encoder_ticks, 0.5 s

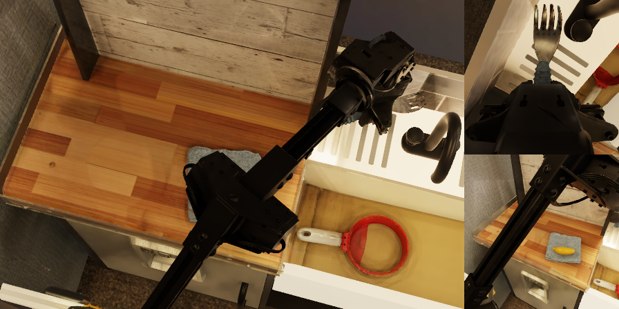R joints -26 48 -35 3 77 30, 420 -209 199, 2 0 -100, -84 -54 -1, 20. Camera 16 -135 999, 34 9 -93, 26 -96 0
1747,2599,1647,2086,2923,2394,20

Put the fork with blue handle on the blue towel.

1747,2317,2165,2079,2693,2431,0
